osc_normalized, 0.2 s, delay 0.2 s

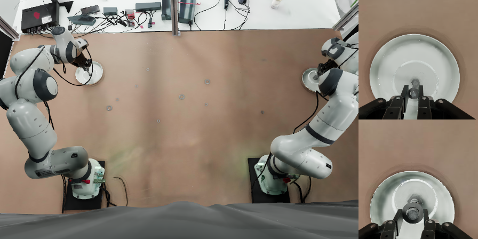R 579 -932 80, 0 0 -100, 1 -100 0, 36. L 650 597 77, 0 1 -100, 1 -100 -1, 18. Camera -143 -3 1309, 33 0 -95, -2 -100 -1

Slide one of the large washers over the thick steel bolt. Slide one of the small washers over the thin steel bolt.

[-0.002, 0.002, -0.054, 0.000, 0.000, 0.000, 1.00, -0.002, -0.002, -0.046, 0.000, 0.000, 0.000, 0.99]
